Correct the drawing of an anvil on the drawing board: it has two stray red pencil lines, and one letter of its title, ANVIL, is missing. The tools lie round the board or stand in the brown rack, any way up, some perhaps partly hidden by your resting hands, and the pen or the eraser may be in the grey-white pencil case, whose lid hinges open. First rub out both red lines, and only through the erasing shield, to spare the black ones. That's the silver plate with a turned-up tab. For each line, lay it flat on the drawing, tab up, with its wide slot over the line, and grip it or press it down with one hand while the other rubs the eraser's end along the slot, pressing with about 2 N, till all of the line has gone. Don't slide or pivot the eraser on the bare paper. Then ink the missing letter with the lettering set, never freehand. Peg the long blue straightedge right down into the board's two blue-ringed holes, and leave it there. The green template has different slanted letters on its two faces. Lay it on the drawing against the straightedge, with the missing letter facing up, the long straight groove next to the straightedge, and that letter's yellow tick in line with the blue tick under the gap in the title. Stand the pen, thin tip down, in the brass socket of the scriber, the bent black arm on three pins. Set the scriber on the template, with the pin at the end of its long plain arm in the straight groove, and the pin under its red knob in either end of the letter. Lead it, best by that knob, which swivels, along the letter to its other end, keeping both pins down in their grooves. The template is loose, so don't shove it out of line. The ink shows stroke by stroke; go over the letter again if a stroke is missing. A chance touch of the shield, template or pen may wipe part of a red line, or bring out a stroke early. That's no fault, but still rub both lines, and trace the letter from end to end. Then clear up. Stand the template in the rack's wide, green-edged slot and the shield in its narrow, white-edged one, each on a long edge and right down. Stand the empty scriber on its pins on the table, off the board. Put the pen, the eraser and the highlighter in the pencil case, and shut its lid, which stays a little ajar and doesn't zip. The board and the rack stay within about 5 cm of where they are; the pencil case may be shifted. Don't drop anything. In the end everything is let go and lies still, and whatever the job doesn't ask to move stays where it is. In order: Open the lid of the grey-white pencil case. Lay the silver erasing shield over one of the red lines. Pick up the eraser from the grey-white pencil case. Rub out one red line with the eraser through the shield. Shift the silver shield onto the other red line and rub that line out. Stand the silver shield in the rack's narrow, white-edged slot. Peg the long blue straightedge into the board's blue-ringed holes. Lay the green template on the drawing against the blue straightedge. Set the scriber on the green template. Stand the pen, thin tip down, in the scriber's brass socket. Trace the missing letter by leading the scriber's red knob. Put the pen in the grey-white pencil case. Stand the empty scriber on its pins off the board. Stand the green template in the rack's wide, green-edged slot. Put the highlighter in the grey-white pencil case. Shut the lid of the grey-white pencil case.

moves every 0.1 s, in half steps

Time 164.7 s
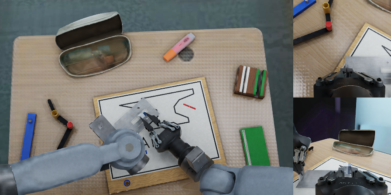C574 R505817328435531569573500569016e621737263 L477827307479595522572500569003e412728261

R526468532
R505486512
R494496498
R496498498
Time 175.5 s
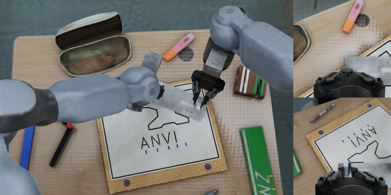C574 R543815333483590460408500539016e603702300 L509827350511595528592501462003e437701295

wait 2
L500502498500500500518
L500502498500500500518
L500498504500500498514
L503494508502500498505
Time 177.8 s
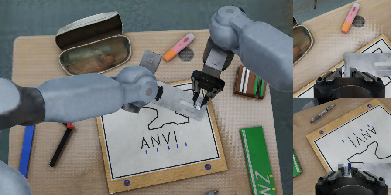C574 R543815333484590460408500539016e603702300 L508817346511596527592500461019e431695294

L499494508
L500496506
hold
hold
R487500509508494503490 L472486500
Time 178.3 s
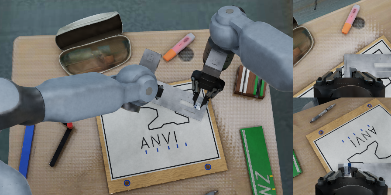C574 R542815333484591461408500538016e603702300 L508816347512595528592500461020e430694294

R476502520518488505490 L446474500
R468500524520486506490 L432468497
R483500511510492503490 L467482491
R483500513510492503490 L467482491
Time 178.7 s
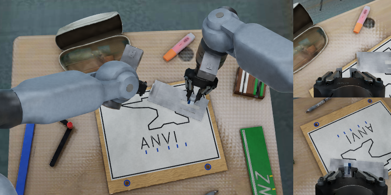C574 R538815337484594470405494530016e602701301 L497811347511595528592500462020e422689290

R476502520516488505490 L453476488e465464481
R468500522520484506490 L430470494e456454474
R479500510512490503490 L464480495
R479500510510492503490 L464482493
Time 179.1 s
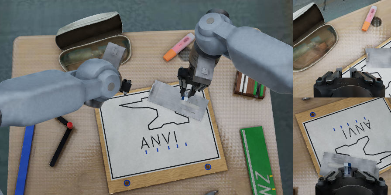C574 R533815341484596479403488521016e602700301 L487806347511595529592500462020e415682286

R474502522516488505490 L451476490
R468500524520486506490 L432470495
R481500511510492503490 L466482493e485464489
R473500514514488505490 L492496493e508470507
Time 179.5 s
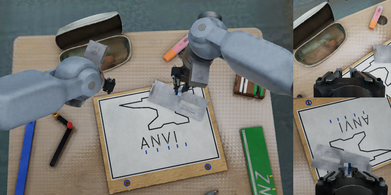C574 R529816344483598487402484513016e602700301 L477802346511595529593500462020e409678281

R463502531526482506490 L504500494
R453502532527478508490 L502500496
R451502530527476508490 L504500496
R453504532528478506490 L504502496e515480511
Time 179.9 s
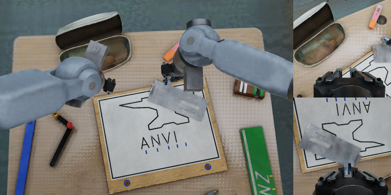C574 R520816354478597507403479492016e601700302 L477802346511595528592500462020e410675282

R454506528528478506490 L504502496e517476513
R454506528527478508490
R456508527525478508490
R456508527526480506490e484502505
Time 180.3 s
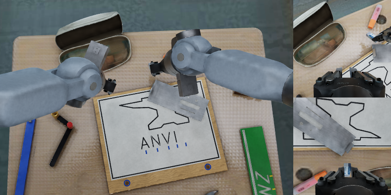C574 R510816361471593523407477472016e598701302 L478802346511595528592501461020e412672284

R456508529528480506490
R459506531528478506490 Le513482509
R459506533527478508490 Le515480511
R461510533528480506490 L498498502
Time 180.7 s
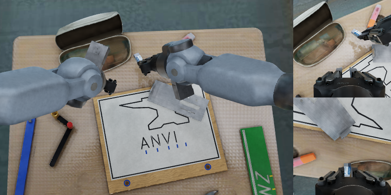C574 R500816368461584537414481452016e594702303 L478802346511595528592500461020e414670285

R461510533526480506490
R459508533526480506490
R465510537528480506490e479534492
R467512532526482504490e481538490 Le511488507
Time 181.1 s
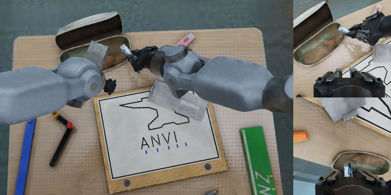C574 R491817375450574546424489436016e590707303 L478802345512595528592500461020e414670285

R474512528520486504490 Le513484507
R476504524518488505490
R493506515510496503490
R497510510506496500490
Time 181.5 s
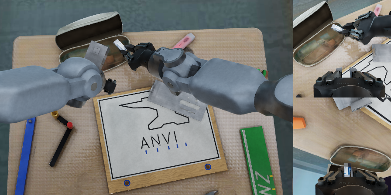C574 R486817379445567550429494430016e586710302 L478802346511595528592500461020e416668286

R489506511508494501490
R491506511508494501490
R493508509508494501490e497522490
R495506510508496503490e497524490 Le509488507
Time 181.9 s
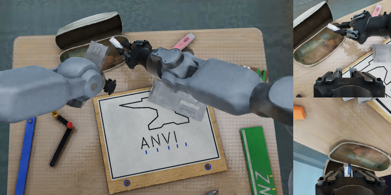C574 R483817381442563551433498426016e584713301 L478802345512595528592500461020e416668286

R495506510506498502490 Le511488507
R493506509506496500490
R496506506
R504508502
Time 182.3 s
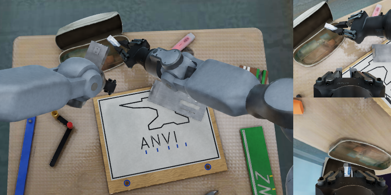C574 R482817383440561552435500424016e582715300 L478802346511595528592500461020e417666286

R504506500e504510494
R502504498e504510494
R504506498
R508506501
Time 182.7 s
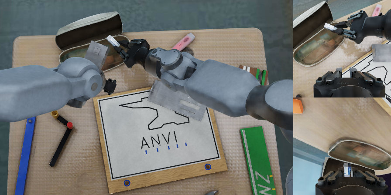C574 R481817382440561552435500424016e583716300 L478802346511595528592500461020e417666286

R506506498
R506504500
R506504500
R506504500
R506504500
R506504500
R504504498
R502504500
